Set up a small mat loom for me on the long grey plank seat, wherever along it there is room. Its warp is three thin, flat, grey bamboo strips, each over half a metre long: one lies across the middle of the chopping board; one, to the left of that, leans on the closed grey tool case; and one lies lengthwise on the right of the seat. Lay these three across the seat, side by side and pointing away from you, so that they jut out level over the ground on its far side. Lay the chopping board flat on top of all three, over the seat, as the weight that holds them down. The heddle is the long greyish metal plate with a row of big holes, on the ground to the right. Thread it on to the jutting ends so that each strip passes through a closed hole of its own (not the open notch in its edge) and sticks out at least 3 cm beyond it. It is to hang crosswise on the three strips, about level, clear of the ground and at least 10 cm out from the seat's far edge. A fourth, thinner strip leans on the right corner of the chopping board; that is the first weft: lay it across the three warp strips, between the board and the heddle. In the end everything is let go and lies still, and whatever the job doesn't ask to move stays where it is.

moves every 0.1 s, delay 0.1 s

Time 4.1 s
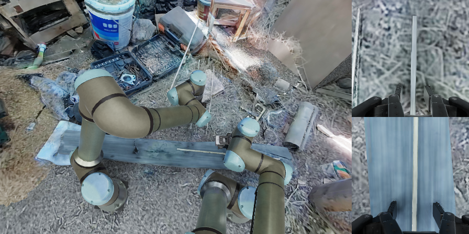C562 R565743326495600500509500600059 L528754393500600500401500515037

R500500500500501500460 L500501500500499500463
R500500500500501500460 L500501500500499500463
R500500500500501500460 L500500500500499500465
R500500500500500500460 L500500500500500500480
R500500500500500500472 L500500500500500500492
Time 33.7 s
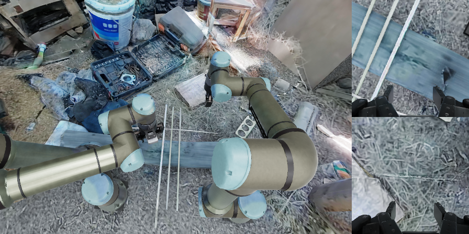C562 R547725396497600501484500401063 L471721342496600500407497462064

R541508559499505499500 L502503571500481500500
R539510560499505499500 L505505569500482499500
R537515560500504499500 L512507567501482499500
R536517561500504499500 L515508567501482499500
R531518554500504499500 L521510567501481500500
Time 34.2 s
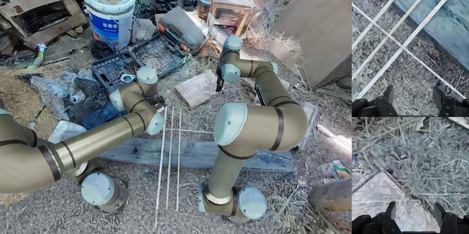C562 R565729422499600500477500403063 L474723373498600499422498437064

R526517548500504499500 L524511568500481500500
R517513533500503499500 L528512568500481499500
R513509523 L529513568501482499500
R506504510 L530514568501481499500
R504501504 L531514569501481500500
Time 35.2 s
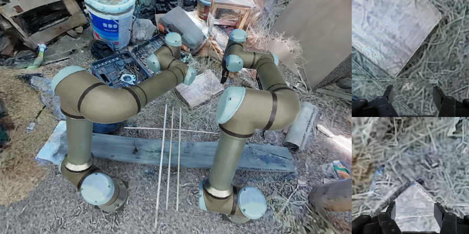C562 R574735439500600500473500404063 L499733433499600500469500405064

L511506524500493500500
L504503510
L501501505
hold
hold
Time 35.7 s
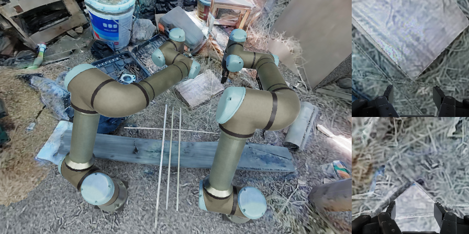C562 R575735439500600500473500404063 L503735441499600500477500403064

hold
R502506500 L500506499
R505512499 L500511499
R510525497 L501525498
R514536495 L502534497
R513537496 L502535497
R509531498 L502528498
R504524499 L501522499
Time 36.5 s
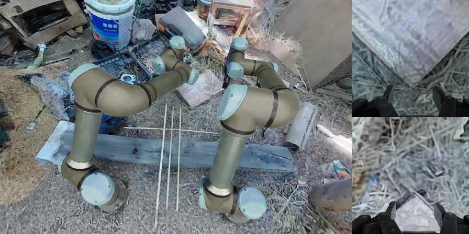C562 R579746438500600500473500404063 L503746440499600500477500403064

R502522499 L501520499
R501518500 L501517499
R500516500 L501515499
R500510500 L501509499
R499506499 L501504499
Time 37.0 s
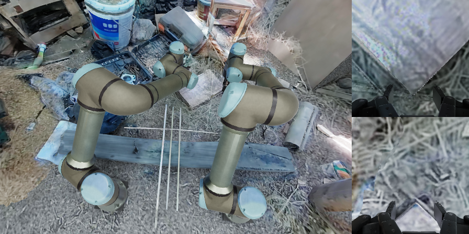C562 R580754437500600500473500404063 L503754440499600500477500403064

R500503500
R500503500
hold
hold
hold
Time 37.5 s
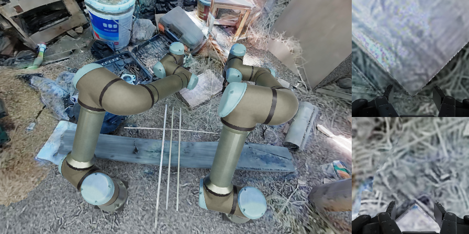C562 R580755437500600500473500404063 L503754440499600500477500403064

hold
hold
hold
R500499500500501500473 L500500500500500500472
R500500500500501500473 L500500500500500500472
R500500500500501500473 L500500500500500500473
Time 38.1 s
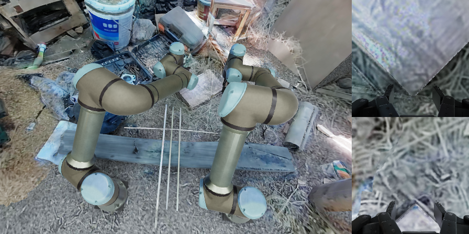C562 R580755437500600500472500404055 L503754439499600500477500403055

R500500500500500500488 L500500500500500500489
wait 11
R498500500 L502500500
R497500500 L502500500
R497495500 L502495500
R497490499 L502490500
R497476498 L502476499
R497465498 L502464498
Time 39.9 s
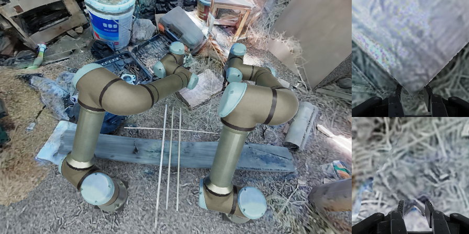C562 R580753437500600500472500404036 L503753439499600499477499403036

R497453497 L501452497
R496449497 L501448497
R494452489500501500500 L499450492501502499500
R491459481500502500500 L496456487
R486473463500504500500 L491470475500505499500
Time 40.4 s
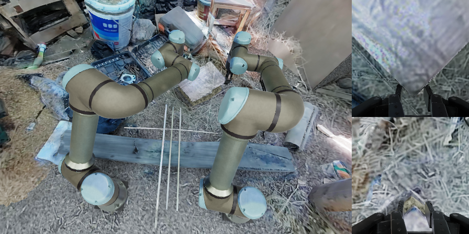C562 R579734434500600500471500404036 L502734437499600500476499403036

R482482451500506501500 L488479468500506500500
R477493437500508501500 L484490459500509500500
R476497433500509501500 L483493456501509500500
R474501429500509501500 L482497453500510500500
R474500429500509501500 L483496453500510500500
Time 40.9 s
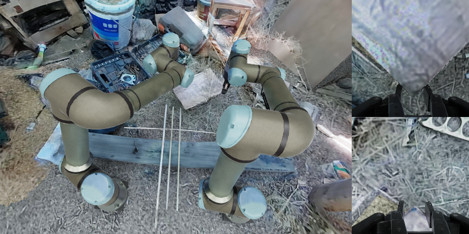C562 R571728410499600499461499408036 L494728421498600500466499406036

R473500429501509501500 L483497454500510500500
R473500430501509501500 L483497454500510500500
R472501430500509501500 L483497454500510500500
R472501430500509501500 L483497453500510500500
R472501429500509501500 L484497453500509500500
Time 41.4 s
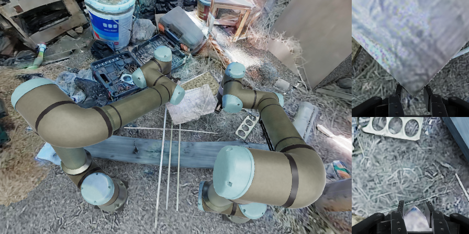C562 R557729376498600499447498415036 L484728399497600499451498413036

R472501429500509501500 L485497453500509500500
R472500430500509501500 L485497453500509500500
R471501430500509501500 L485497453500510500500
R471501430501510501500 L486498453500510500500
R470501430500510501500 L485498452500510500500
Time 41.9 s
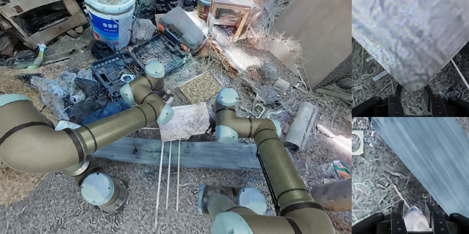C562 R546730348497600500436498423036 L477727380496600500440497420036

R470501430500509502500 L485498451500510500500
R470501431500509502500 L486498451500510500500
R472501435501509501500 L487499454500509500500
R473501438501509501500 L488499456500508500500
R479504452501506501500 L491502465500506499500
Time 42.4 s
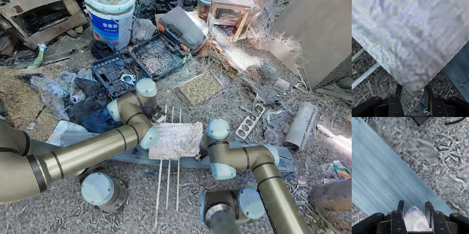C562 R533730317496600500425497433036 L469727359494600500429496430036

R483508463500504501500 L493506472500505499500
R489511478 L496510482500503499500
R492511484500502500500 L498510486
R495512490 L499511490
R496513491 L499512491
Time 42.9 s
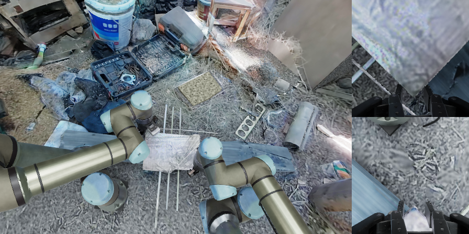C562 R527734303496600500422496438036 L465731349494600501425496434036

R497513494 L500513493
R497512495 L500511494
R498507498 L501506496
R499503500 L501502498
L502499499
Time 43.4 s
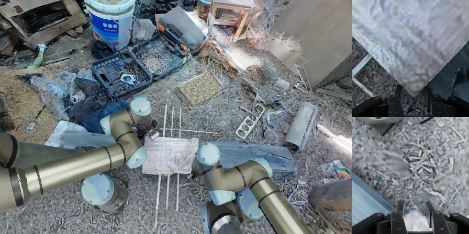C562 R525739300496600500422496438036 L464736346494600501425496434036

L502499499
L502499499
L502499499
L502499499
L502499499
L502499499
L502499499
L502499499
L502499499
L502499499
R499500501501500501518 L502499500499501500519
R499500501501500501518 L502499500499501500519
R499500501501500501518 L502499499499501500518
R501501500500500499506 L500499500500500500506
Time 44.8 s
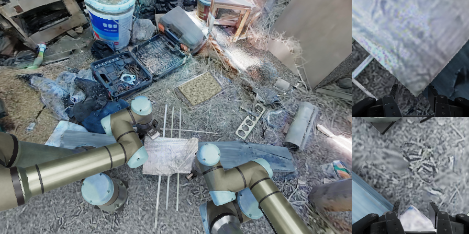C562 R525739301495600501422496438051 L465736346495600500425496434052

hold
hold
hold
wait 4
R501493501 L500493500
R502487503 L500487500
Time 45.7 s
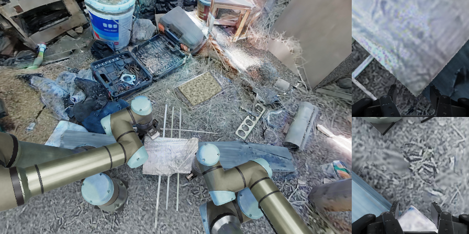C562 R525739301495600501422497438054 L465735346494600500425496434055

R505470508 L502469503500499499500
R507459511 L503457505500498500500
R516452520500505500534 L514454522497493501482
R523457526500509500534 L522462536495489502482
R537471538500517500534 L532472553492484503484
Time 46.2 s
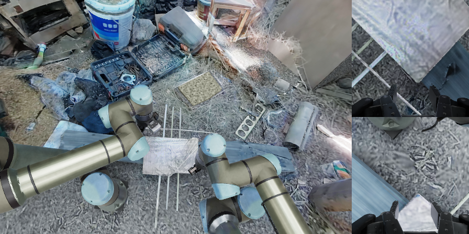C562 R529724306496600501420497440060 L468720350494600498428494431046

R544483543500520500521 L534475557491482503500
R552494549499525500508 L537478561490481503500
R553497549499525499500 L537478560491481503500
R555498551499527499500 L537478561491482503500
R555499550499526499500 L537479561491481504500
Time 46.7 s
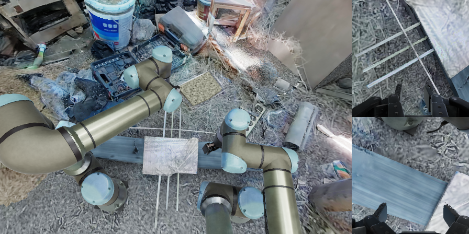C562 R551718325496600501405497470087 L484709376492598482450481416037

R555498551499527499500 L537479561491481503500
R555499551499526499500 L537479560491481504500
R555498551499527499500 L537479560491482503500
R555498550499526500500 L537479561491482503500
R555498550499527499500 L533482554492484503500
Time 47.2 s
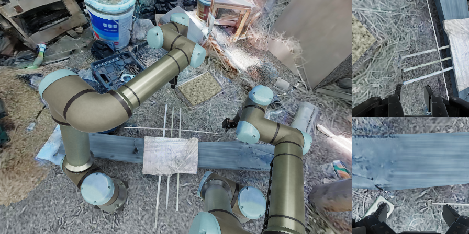C562 R576717348498600501401498511087 L502699403494594467477466409037

R555499550499526499500 L529484547493485503500
R554500550499526499500 L519490531495490502500
R553501549499525499500 L513493522496493501500
R548510544499522499500 L505498508498497501500
R543520539499519499500 L503499504
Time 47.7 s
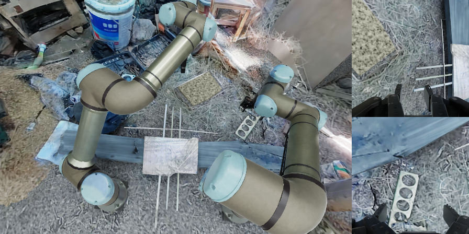C562 R600717370499600500413499549087 L512693419497591458494458409037

R533536529500513500500
R527546524500510500500
R518553515500505500500
R512553511
R506541505
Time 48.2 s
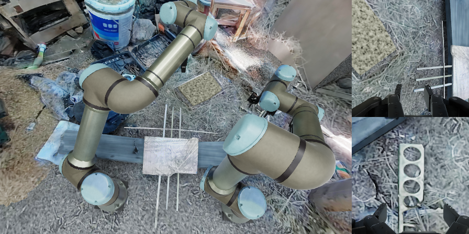C562 R613734381500600500423500564087 L513693420497590457496457410037

R504529503
R502513500
R501506500
hold
hold
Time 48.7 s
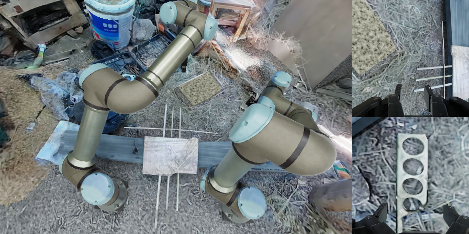C562 R615744383500600500423500564087 L513693420497591458496458410037

hold
R500506499
R500511499
R500522498
R500530498
R500530498
R500524498
R500518499
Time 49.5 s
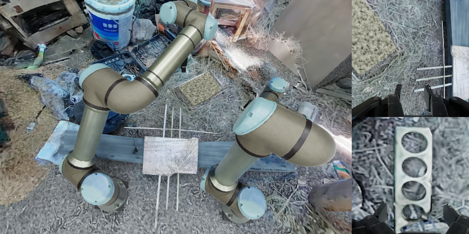C562 R615754382500600500423500564087 L513693420497591458496458410037

R500518499
R501516499
R500514499
R500508499
R500504499
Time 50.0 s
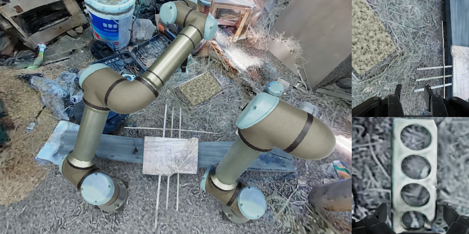C562 R615760382500600500423500564087 L513693420497591458496458410037

hold
hold
R500501499500500500460
R500501499500500500460
R500501500500500500460
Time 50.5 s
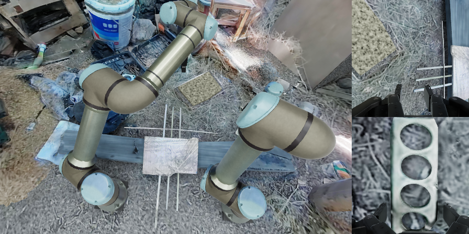C562 R615761382500600500423500564080 L513693420497591458496458410037

R500500500500500500460
R500500500500500500460
R500500500500500500460
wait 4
R500494500
R500487500
R499469501
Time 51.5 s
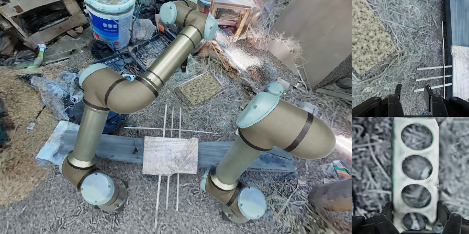C562 R615760382500600500423500564072 L513693420497591458496458410037

R499455502
R495438504503493495490
R490431505504486491490
R484428507506479486490
R481429508507477485490
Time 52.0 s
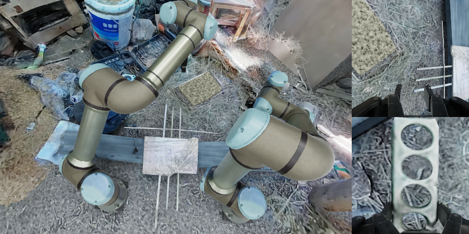C562 R613738383506600503417504556072 L513693420497591458496458410037

R474440510508474483490
R469448511509473483490
R463466513508473483490
R460474513509473483490
R454487515508472482490
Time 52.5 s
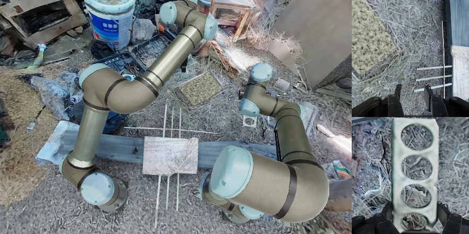C562 R600715388527594521405523521072 L513693420497591458496458410037

R450491516509471481490
R446496518509471481490
R445498518509470481490
R445499518509470481490
R445499517509470480490
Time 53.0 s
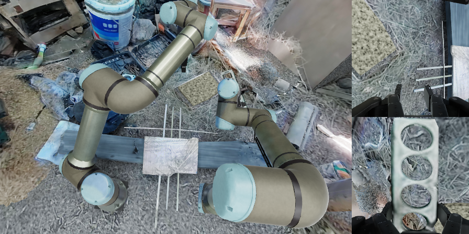C562 R577712396537579548415550484072 L513693420497591458496458410037

R444499517509470480490
R444499517509470480490
R444499518509469481490
R444498517509470481490
R443498517509470481490
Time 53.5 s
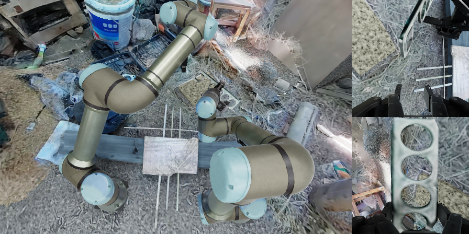C562 R550711406528558577453578458072 L513693420497591458496458410037

R443499517509470480490
R449499516508473482490
R455499514507476485490
R468498509505484490490
R478498507503488493490
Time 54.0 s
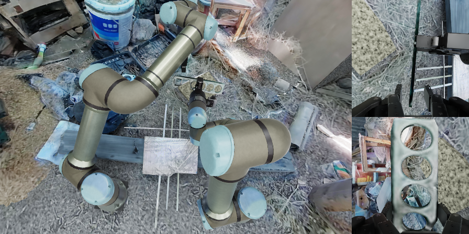C562 R531711412510544589490589456072 L513693420497591458496458410037

R490498503501495497490
R495499502
hold
hold
hold
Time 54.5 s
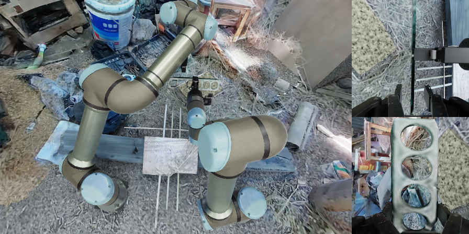C562 R527711413505543590497590457072 L513693420497591458496458410037

hold
L500505498
L500510495
L501520490
L501524487500501500500
L501525487
L500520489
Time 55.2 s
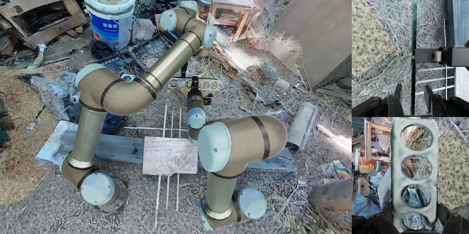C562 R527711413505543590497590457072 L513700416497590458495457410037

L500516492
L500513493
L501508496
L500503498
L501500500500500500463
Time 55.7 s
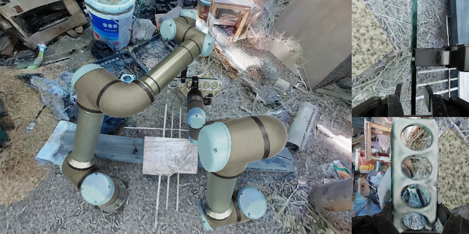C562 R527711413505543590497590457072 L512706413496590458495457410037

L500500500500500500463
L500500500500500500464
L500501500500500500480
L500500500500500500493
L500500500500500500493
